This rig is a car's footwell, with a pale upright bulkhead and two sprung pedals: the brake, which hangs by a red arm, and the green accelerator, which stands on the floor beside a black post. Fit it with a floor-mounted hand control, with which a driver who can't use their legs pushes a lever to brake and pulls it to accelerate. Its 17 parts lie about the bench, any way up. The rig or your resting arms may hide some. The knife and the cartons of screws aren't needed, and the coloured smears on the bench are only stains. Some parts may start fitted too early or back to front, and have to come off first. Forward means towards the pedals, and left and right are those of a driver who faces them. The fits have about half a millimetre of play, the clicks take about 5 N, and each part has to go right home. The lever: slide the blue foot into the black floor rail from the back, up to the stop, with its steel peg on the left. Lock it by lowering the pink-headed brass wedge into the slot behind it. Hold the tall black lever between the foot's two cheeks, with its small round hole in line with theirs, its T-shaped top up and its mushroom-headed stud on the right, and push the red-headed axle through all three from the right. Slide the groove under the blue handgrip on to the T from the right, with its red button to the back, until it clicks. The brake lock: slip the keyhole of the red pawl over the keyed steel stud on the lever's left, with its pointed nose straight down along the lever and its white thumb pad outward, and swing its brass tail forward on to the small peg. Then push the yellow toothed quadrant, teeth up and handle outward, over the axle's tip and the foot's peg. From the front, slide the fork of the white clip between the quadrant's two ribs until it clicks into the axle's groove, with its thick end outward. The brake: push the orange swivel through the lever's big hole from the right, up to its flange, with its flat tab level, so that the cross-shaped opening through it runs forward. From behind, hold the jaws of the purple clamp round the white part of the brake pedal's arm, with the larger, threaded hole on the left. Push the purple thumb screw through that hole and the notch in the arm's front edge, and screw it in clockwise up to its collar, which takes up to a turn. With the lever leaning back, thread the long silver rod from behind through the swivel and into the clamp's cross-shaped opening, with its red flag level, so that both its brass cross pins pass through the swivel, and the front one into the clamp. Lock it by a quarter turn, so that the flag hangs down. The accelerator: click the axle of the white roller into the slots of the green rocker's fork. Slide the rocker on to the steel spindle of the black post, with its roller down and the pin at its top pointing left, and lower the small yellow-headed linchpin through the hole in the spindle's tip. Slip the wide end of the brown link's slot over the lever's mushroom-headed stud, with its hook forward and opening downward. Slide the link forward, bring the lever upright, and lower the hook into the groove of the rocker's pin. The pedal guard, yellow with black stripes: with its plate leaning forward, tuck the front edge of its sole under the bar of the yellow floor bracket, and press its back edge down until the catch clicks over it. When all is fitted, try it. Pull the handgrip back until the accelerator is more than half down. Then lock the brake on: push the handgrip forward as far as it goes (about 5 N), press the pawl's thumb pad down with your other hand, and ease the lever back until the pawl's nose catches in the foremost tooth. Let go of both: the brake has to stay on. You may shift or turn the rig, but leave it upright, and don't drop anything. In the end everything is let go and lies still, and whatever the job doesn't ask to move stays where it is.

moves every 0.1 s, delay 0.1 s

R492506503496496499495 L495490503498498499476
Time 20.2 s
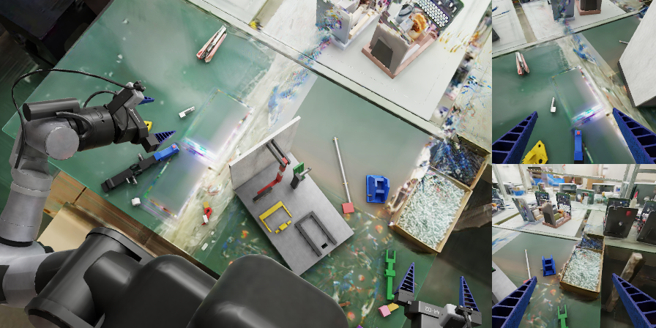C574 R603723255528525593596496472104e562675133 L448727348567559544557498418104e386695256

R483512506492493499495 L490480506497497498476
R471520511487488498493 L482466511495494497470
R462526515483484497495 L477457514492491496482
R458529517481482497494 L481458516488486494473
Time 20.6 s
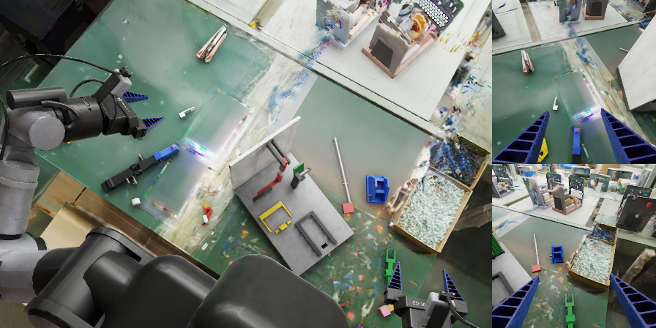C574 R593732259514542589599490489096e572671138 L442714351566560545563487424064e383689260

R457529517481481497500 L487465515484482492481
R456529516481481497494 L495475512483482490477
R456529516480481497495 L499483511483481490485
R457528517480481497500 L504491510483481490492
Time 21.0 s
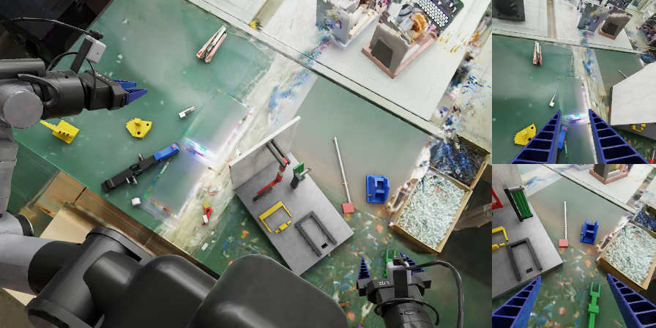C574 R575745265493567574597489519089e589670156 L439703357562563546578460451033e380681268

R459528517481481496500 L507494510484481490500
R459528517482482497500 L509498509484481490500
R461527517482483497500 L511500509484481489500
R469523515486486498500 L513504508485481489500
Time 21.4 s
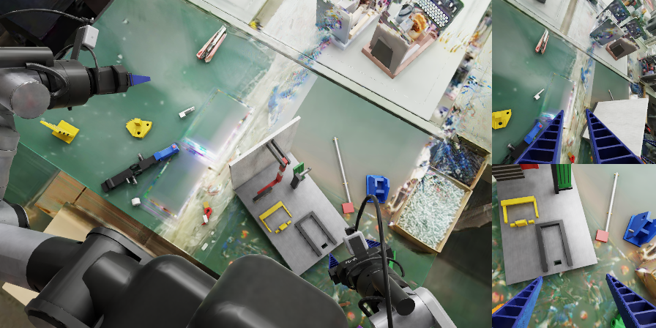C574 R558757271480585548588494547088e596680180 L442702360558566548579440488032e380677272

R476519513489489498500 L514506507485482489500
R485517508492494498500 L517508505485482488500
R489514508496496499500 L517510505485481488500
R493512505497497499500 L519513502485482488500
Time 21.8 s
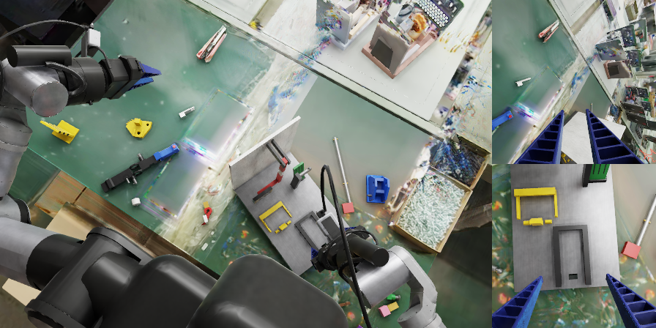C574 R550764276476591535582499557088e594688195 L448705363556567549565428526032e381677275

R495510504 L520514501485482488500
R498506502 L521516498485482487500
R500502500 L521518496485482486500
L521521491485482486500
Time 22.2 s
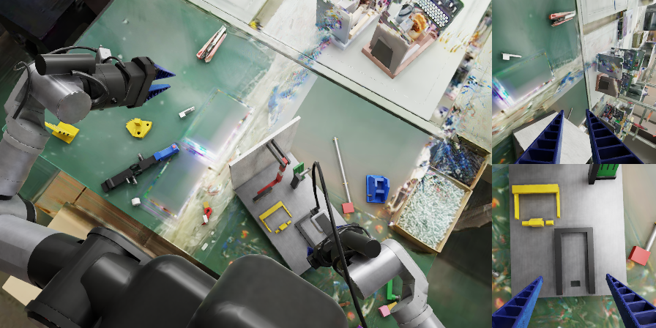C574 R549767277476591534581500558088e592690198 L456712363555568549538428558032e383680276

L522522488485482486500
L523525483485483485500
L523526480485483485500
L523529473485483485500
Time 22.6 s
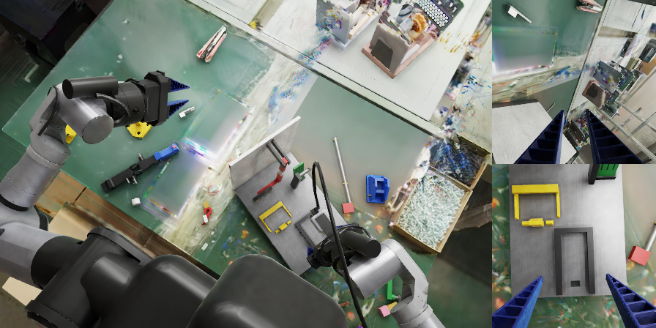C574 R549767277476591534581500558088e592690198 L465722357556568548504440580032e386689270

L523530469485483485500
L522533462485484485500
L522533459485485484500
L520534455485486485500
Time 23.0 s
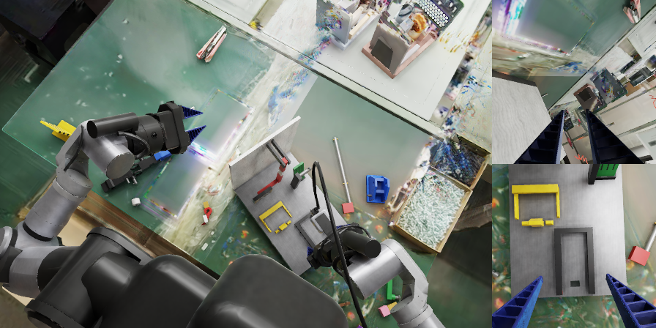C574 R549767277477591534581499558088e592690198 L473735342559566548471462588032e393701255

L518533455487486486500
L516533453487487487500
L515533453488489488500
L513529458490491490500
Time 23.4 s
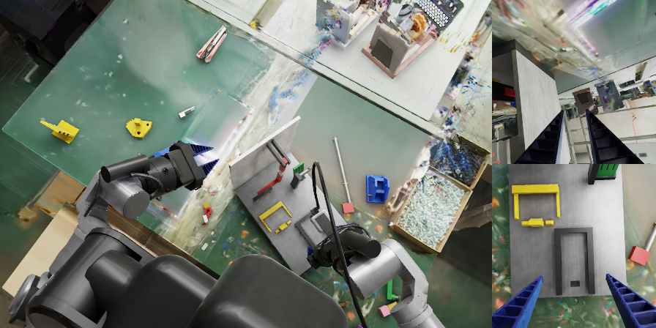C574 R549767277477591534581499558088e592690198 L480749323562563547450485585032e402707233

L510526461492493492500e506488465
L507521471494495495500e496487480
L506519477495497497500
L506512489497498498500
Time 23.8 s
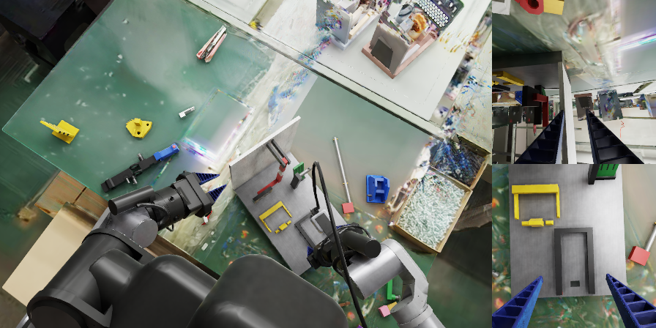C574 R549767277477591534581499558088e592690198 L483757311564561547443497582032e405705222

L506510494
L506508499499499499500e493500508
L507507501e490500512
L505505500
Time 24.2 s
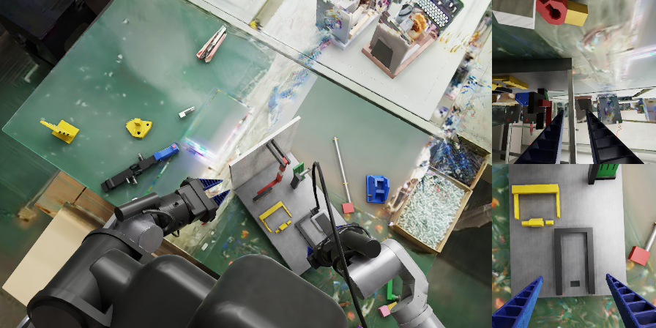C574 R549767277477591534581499558088e592690198 L485761310563562547441500581032e405704221

L502501500
hold
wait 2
R499506502 L507503504
R498511504499500500500 L512505506
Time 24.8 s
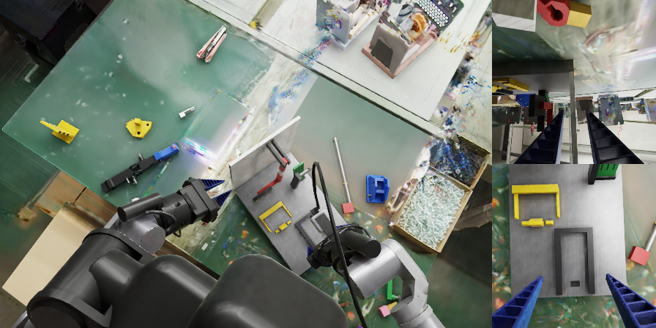C574 R549767277477591534581499558088e592690199 L486762311563562546441499581032e404705223

R497510503 L512504505
R498508504 L508504504e498504511
R498508504 L506505504e494502512
R498507503 L505505503
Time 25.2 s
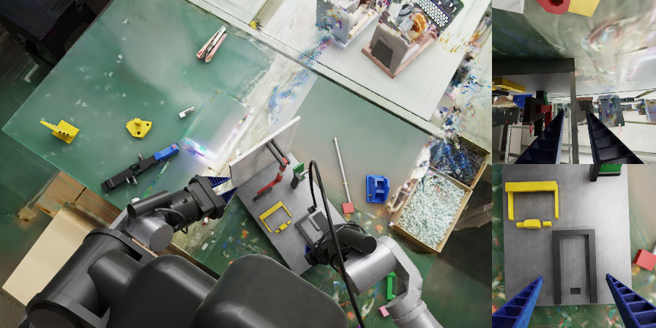C574 R548771278477591533581500558088e590692200 L490764313564562546441500581032e406708226

R499504502 L503503501
R499504501 L503502501
R499504501 L503502502
R499505501 L503503502e495500509
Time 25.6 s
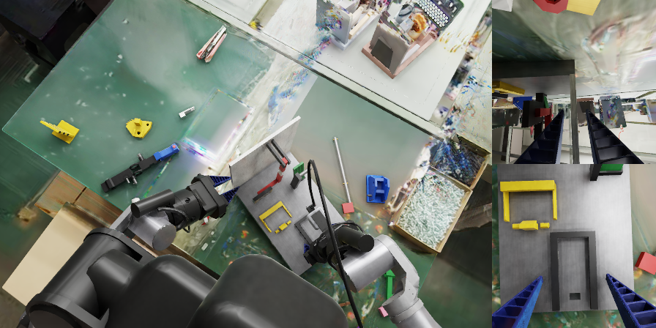C574 R547773279477591533581500558088e590693201 L491765314564562546441500581032e406708228

R499503501 L502502501e493499509
R499503501
R498504502
R499503501
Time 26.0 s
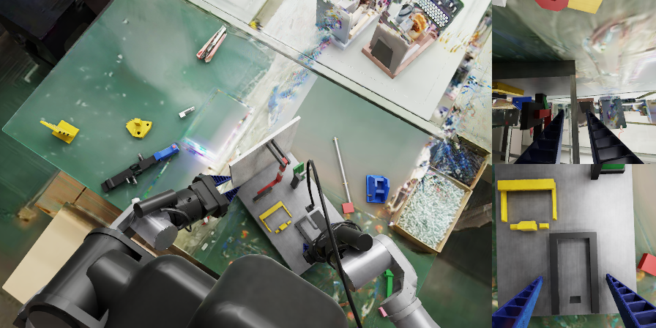C574 R547775280477591533581500558088e589694201 L492765314564562546441500581032e405708230

R500501500500500501460 L501500500500500500468
R500501500500500501460 L500500500500500500468
R501500500500500500460 L500500500500500500483e497499503
R500500500500500500460 L500500500500500500493
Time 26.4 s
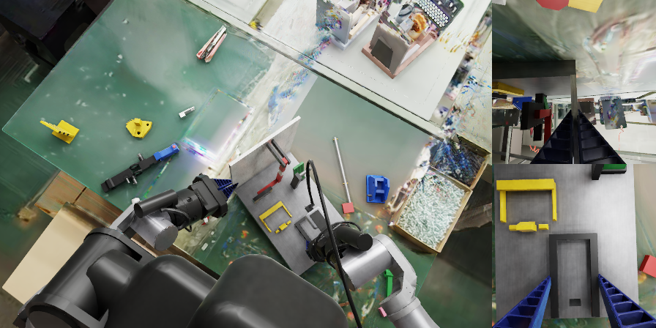C574 R547775280476591533581500559064e589694201 L492765314564562546441500581008e404708230

R500500500500500500460 L500500500500500500493
R500500500499500500460 L500500500500500500493
hold
hold
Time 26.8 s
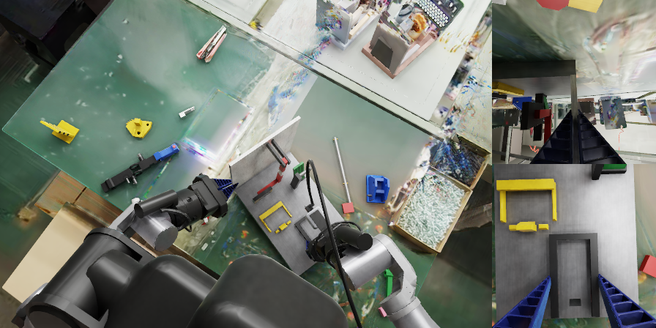C574 R547775280476591533581500559064e589694202 L492765314564562546441500581008e404708231

hold
hold
R499500500500502500490 L501500503500501500493
R498500501500503500490 L501500507500503500493
R496500502500505500490 L503500512500505500493
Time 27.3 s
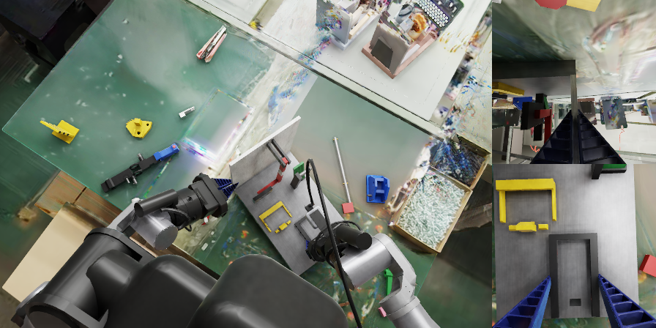C574 R547775280477592533582500557064e588695202 L492765315565562545443501582008e402708235

R495500503500506500490 L503500516500506500493
R493500505501508501490 L504500521501507500492
R492500506501509501490 L505500524501508500492
R500500500500500500490 L500500500500500500492
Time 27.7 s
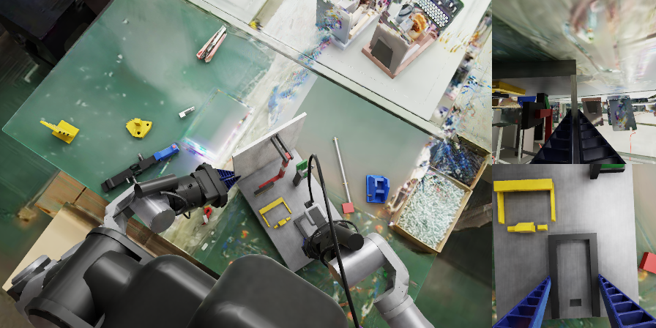C574 R545775281481592535588500548065e587696202 L494765320569561537451502587009e399708245

R500500500500500500490 L500500500500500500492
L500500497
hold
hold
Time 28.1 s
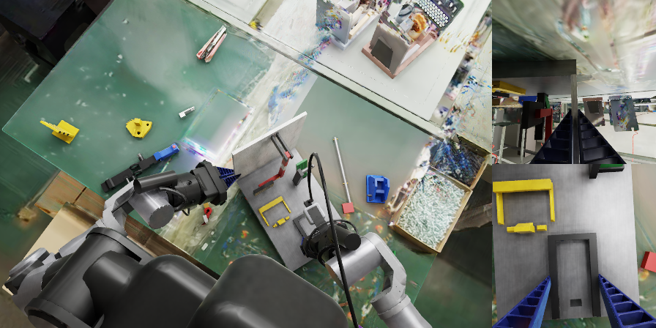C574 R545775281481592535588500548064e586697203 L494765320569562538451502587009e398707248

hold
L501500501
R500500501500502500490 L501500503500501500492
R499500502 L502500505500502500492
R499500502500502500490 L502500506500503500492
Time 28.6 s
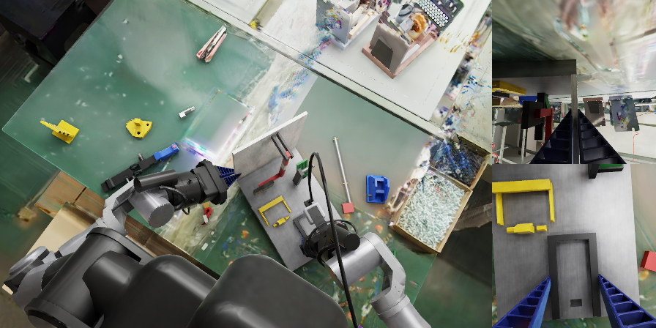C574 R545775281482592535588500547065e586697203 L494765321570562537452502588009e398707249

R498500502500503500490 L502500507
R500500500500500500490 L500500500500500500492
R500500500500500500490 L500500500500500500492
hold
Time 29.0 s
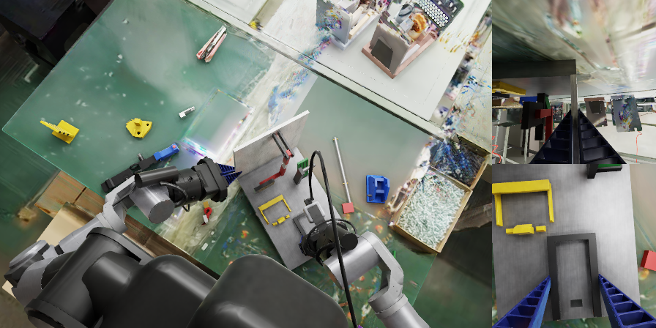C574 R545775282482592536589500545065e585698203 L494765322570562536453502588009e397707251

hold
hold
hold
R500500500500500500506 L500500500500500500506
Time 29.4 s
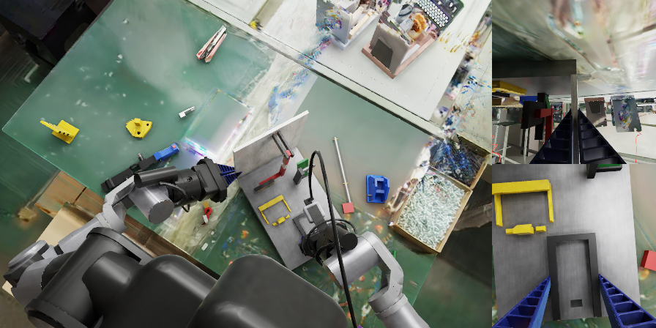C574 R545775282482592536589500545065e585698203 L494765322570562536453502588009e397706251

L501500501
R499500500500501500500 L501500502500501500500
R499500501 L501500503
R499500501500501500500 L501500505500502500500
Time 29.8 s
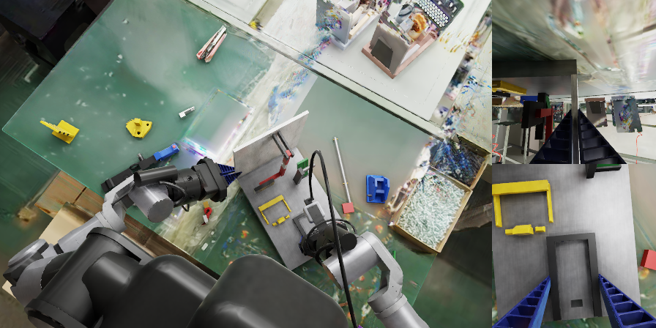C574 R545775282483592536590500544065e585698203 L495765322571562535454502589009e397706253

R498500501 L502500506
R498500501500502500500 L502500507501502500500
R498500501 L502500507
R497500502500502500500 L501500508501502500500
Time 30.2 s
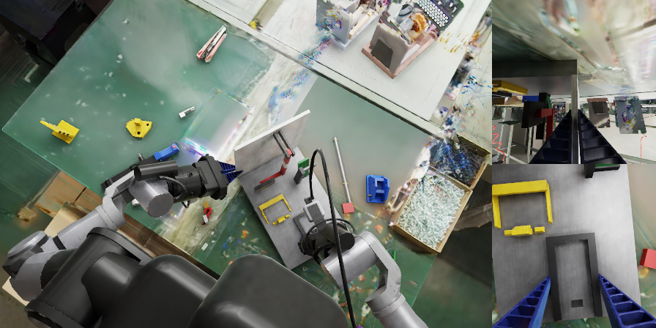C574 R545775282484592536591499541065e584699204 L495765323572562532457503590010e396705257

R497500502 L501500508
R496500502500502501500 L501499509501502501500
R500500500500500500500 L500500500500500500500
R500500500500500500500 L500500500500500500506
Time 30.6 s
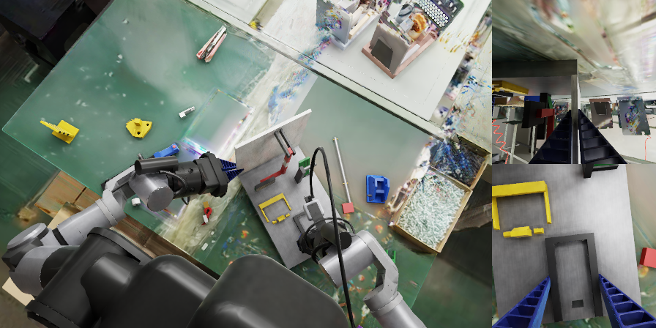C574 R544775283486592536592499538065e584699204 L496765324572562530459503591010e396705260

hold
hold
hold
hold
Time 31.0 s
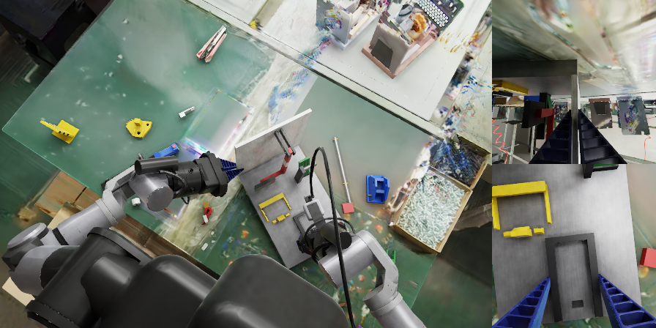C574 R544775283485592536592499538065e584700204 L496765324573562530459504591010e396705260

R500499500500500500490 L500498500500500500490
R500498500 L500496500
R500498500 L500495501
R500497501 L501494503
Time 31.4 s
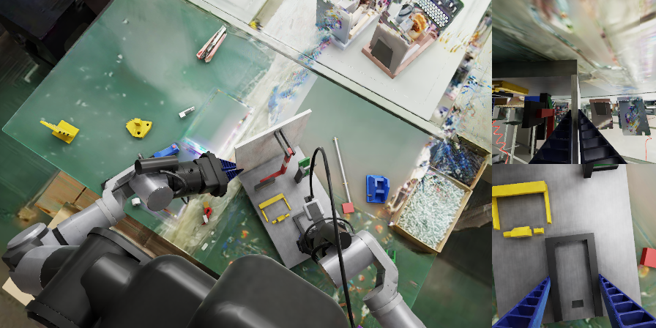C574 R544775283485592536592499539065e583700204 L495765324572563529459504591010e396704260

R500497501500501500490 L502494505501501499491
R499498502500502500490 L503494507501502499491
R499498503501503500490 L504494510501502499491
R500498504501503500490 L505495511501502499491
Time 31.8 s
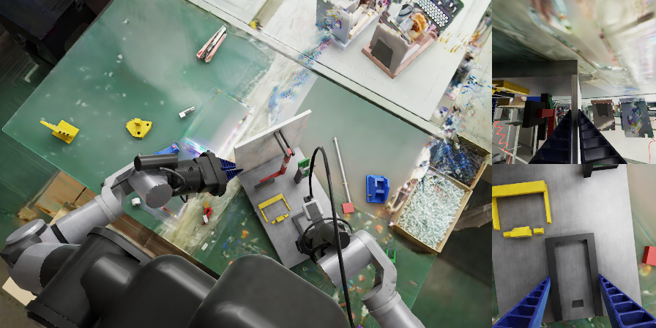C574 R543775282486592536593500536065e583700204 L496765325573563527462505592010e395703263

R499498505501503500490 L506495512502503499491
R499498505501504500490 L506494513502503499491
R499498505501504500490 L506495514501503498491
R499498505500504500490 L506495514501503498491
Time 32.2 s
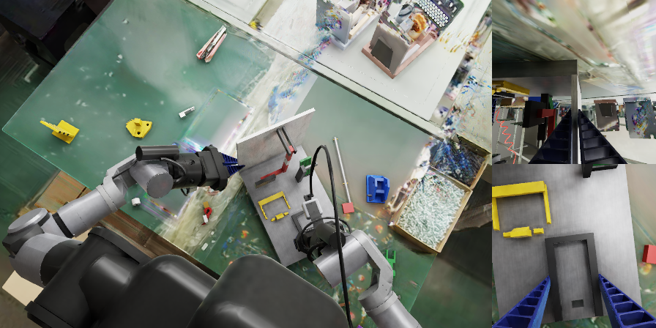C574 R543775283488592537595500531065e582701205 L497765328574563523467505594010e396703268

R499498505500504500490 L506495514501503499490
R498498505501504500490 L506495514501503499490
R498498505501503500490 L506495514501503499490
R499498505501503500490 L506495514502503499490
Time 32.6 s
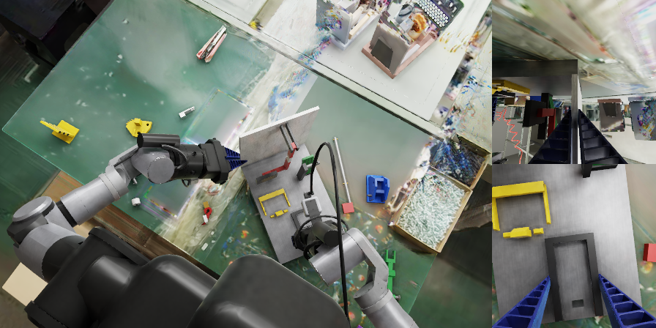C574 R542775284490592537597500526065e580703206 L499765331575563518472505596011e398702274

R499498505501504500490 L506495514502503499490
R498498505501504500490 L507495514501502499490
R498498505501504500490 L507495514501502499490
R499498505500503500490 L507495513501503499490
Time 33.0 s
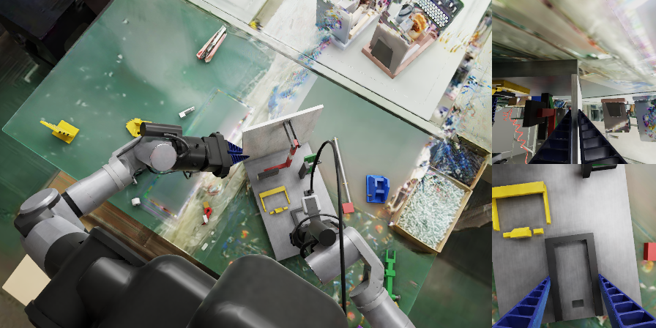C574 R541775285492592538598500521065e579704206 L500765334576563516476504597010e400702278

R500500500500500500490 L500500500500500500491
R500500500500500500490 L500500500500500500490
L500499497
L499499497
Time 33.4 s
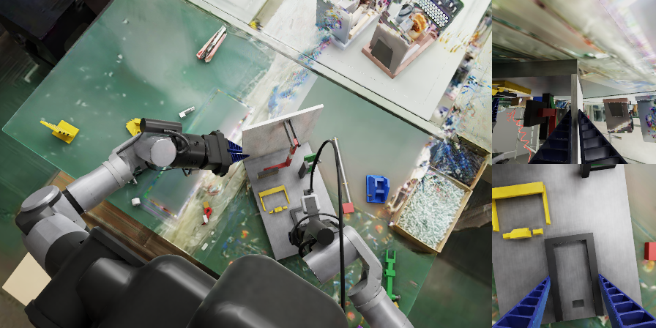C574 R541775285492592538598500520066e578704207 L500765334576563514479504598011e401702279

L500499497
L501500498
L501500498
R500499501502494501490 L501497499502494499490
R499498501503487501490 L501495501504488498490
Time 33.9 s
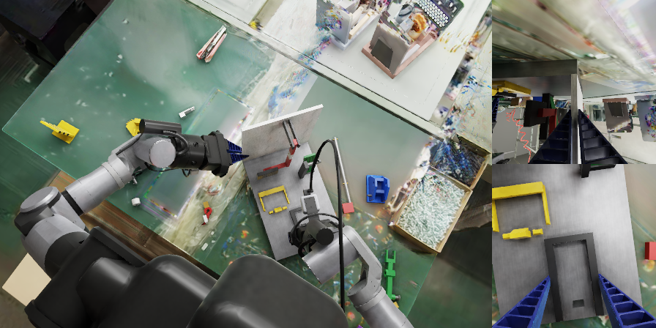C574 R541775285491592538597501523065e578704207 L500765334576563518475503597010e400702277

R499498501502491500490 L502493501503493498491
R500497502 L503491502501498499493
R499497503 L505491506501501499495
R498497504501500500490 L507490508501502498495
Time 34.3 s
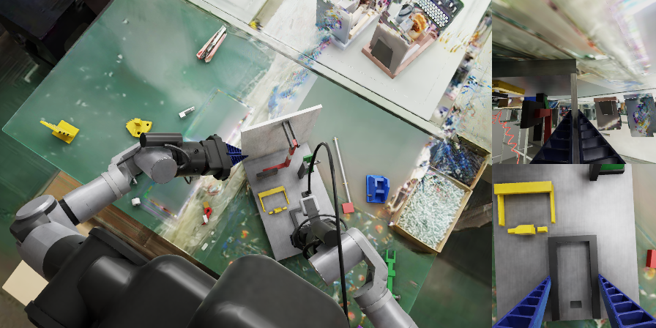C574 R541775285488592538596501529064e580703206 L499765334574563523470501595009e399702274

R498497504501501500490 L508491510
R498497505501502500490 L508491511502501498492
R498497505 L508491511502502498492
R498497505501501500490 L508491510
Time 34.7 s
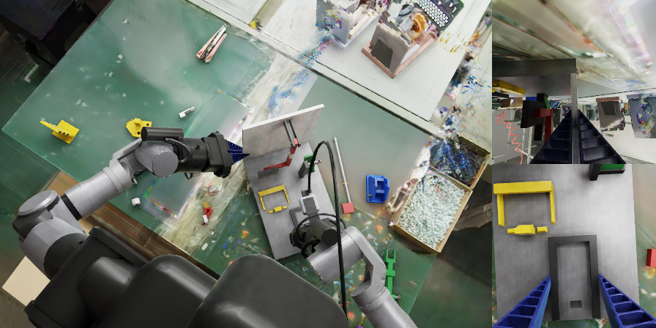C574 R540775286489592538596500527064e579703207 L500765335575563520473501596009e400702277

R498497505501501500490 L508491510501501498492
R498497505501501500490 L508491510
R498497505501501500490 L508491511501501498492
R498497505501502500490 L509491511502502497492
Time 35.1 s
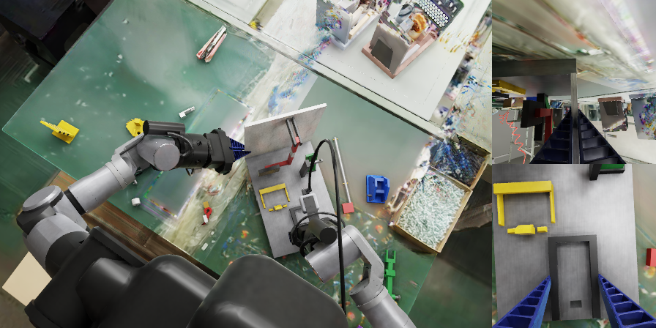C574 R540775287490592538597500524064e578704207 L501765337575563518476502597009e402702279

R498498505 L509491510502502497492
R498498505502501500490 L508492510
R498497505502501500490 L508492510501501498492
R498497505501501500490 L508492510
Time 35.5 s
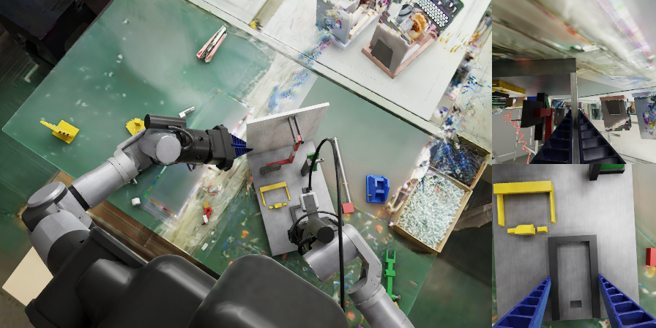C574 R540775287491592539598500521064e577704208 L503764339576563516479501598009e404703281

R498498504501501500490 L508492510501501498492
R498498504501501500490 L509492510501501498492
R498498504501502500490 L509492510501501498492
R497498504 L509492509501501498492
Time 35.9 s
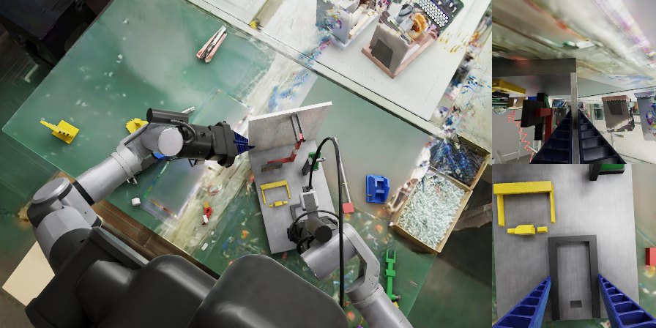C574 R540775288493592539598500518064e577705208 L504764341576563514481501598009e406703284

R498498504501501500490 L508492509501501498492
R498498504 L509492509501502498492
R498498504501501500490 L509492509
R497498504501502500490 L509492509501501498492
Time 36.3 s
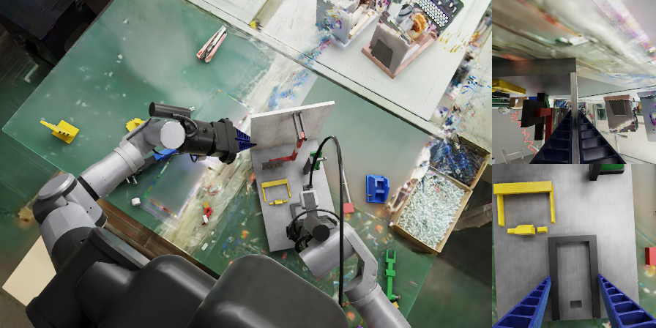C574 R540775289494592539599500515064e576705209 L506764343577563511484501599009e409703286

R497498504 L509492509501501498492
R498498504501501500490 L509492509501502498492
R498498504501501500490 L509492509501502497492
R498498504501501500490 L509492509
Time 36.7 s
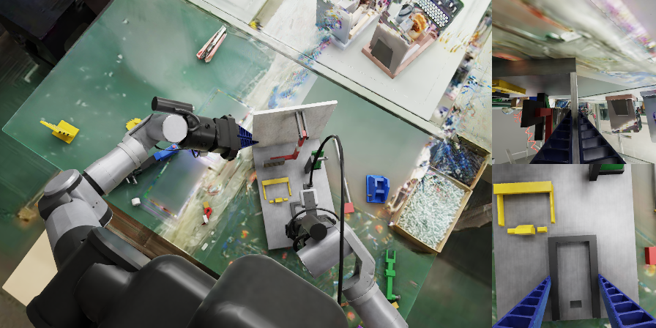C574 R539775290495592540599500512064e575706210 L507764344577563509488501599009e412703288

R498498504501501500490 L509492509500501498492
R497498504501501500490 L509493508
R497498504501501500490 L509493508501501498492
R498498504501501500490 L509492508
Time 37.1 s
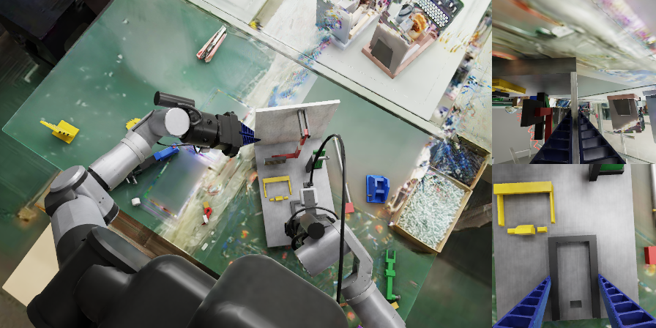C574 R539775290497592540600500509064e574706210 L508764346578563507490501600009e415703291

R498498504500501500490 L510493508501501498492
R498498504500501500490 L510493508501502498492
R497498504501501500490 L510493508
R497498503501501500490 L509493508500501498492
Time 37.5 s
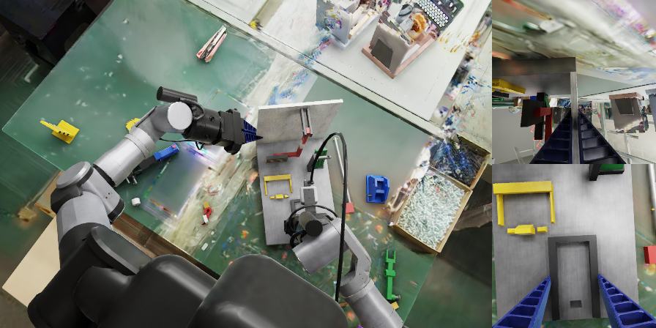C574 R539775291498592540600500506064e573707211 L510764348578563505493501600009e418703293

R497498503501501501490 L509493507500502498492
R497498504501501501490 L509493507
R497498504501502500490 L510493508501501498492
R497498504 L510493508501502498492
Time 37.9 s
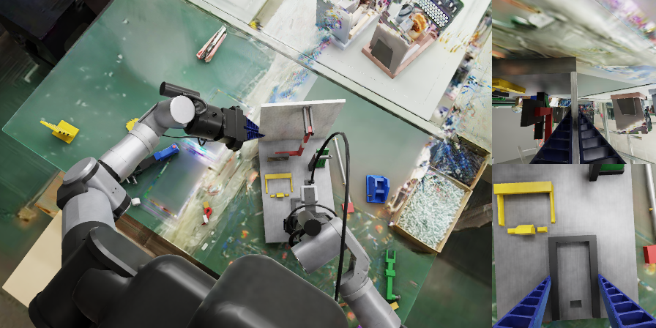C574 R539775292499592540600500503064e572707212 L512764349578563503496501600009e421702295

R498498503501501500490 L509493507
R498498503 L509493507500501498492
R498499502 L507495505
R498500501 L505497503
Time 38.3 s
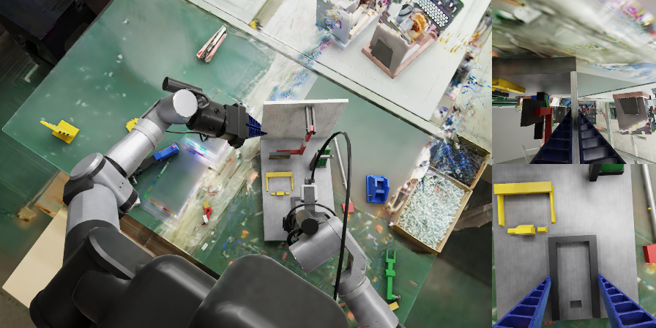C574 R539775292500591540600500501064e571708212 L513764350578562500499501600009e424702297

R498500501 L503498501
R498500500 L503500501
R498501500 L502501500
R498501500 L501503499
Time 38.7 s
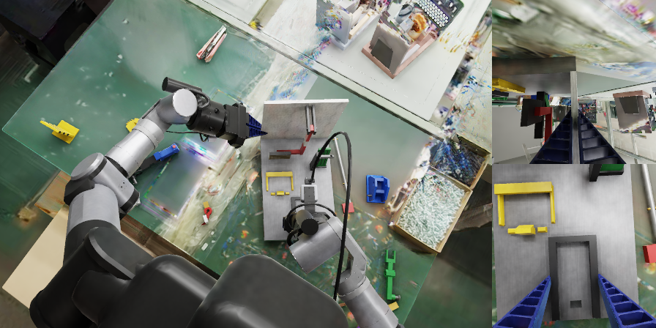C574 R539775292500591541600500501064e571708212 L513764351579561501499501600009e424702297

R498501500 L501503499
R498501500 L501502499
R498501500 L501502500
R498501500 L502502500
R498501500 L501502500
R498501500 L501502499
R498501500 L501502499
R498501500 L501502500
R498501500 L501502500
R498501500 L501502499
R498501500 L501502499
R498501500 L501502500
R498501500 L501502500
R498501500 L501502499
R499500500500500500490 L501501499
L501499498
R500500500500500500518 L501499498500500499518
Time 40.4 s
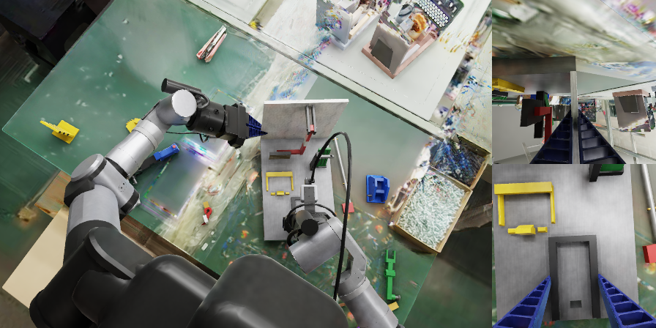C574 R539775292500591541600499501064e571708212 L513764351579561501498500600008e424702296

R500500500500500500518 L501500498499501499518
R499500499500499500512 L500501499499500500513
R498501499
R498501499
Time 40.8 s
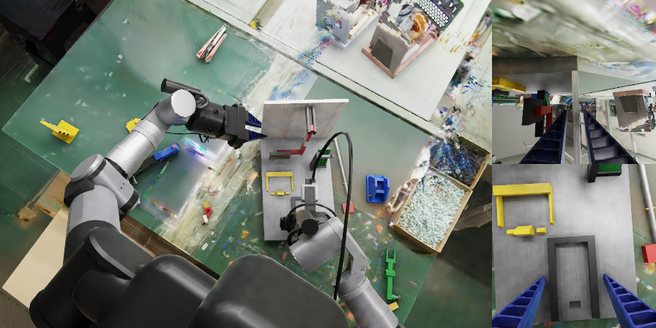C574 R539775293501591541600499500080e571708212 L513763350580560501499501600025e424702296

R498500499
hold
R498497498 L498499499
R498494496 L495496499
R498491495 L491494500
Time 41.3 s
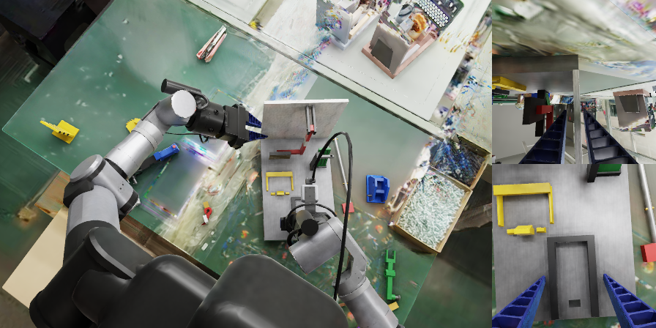C574 R539773292501591541600499500080e571707211 L513763350580560501498501600025e423702296

R498489494 L489492500
R498485493 L487490500
R497481491 L484487500
R497488494 L490492500
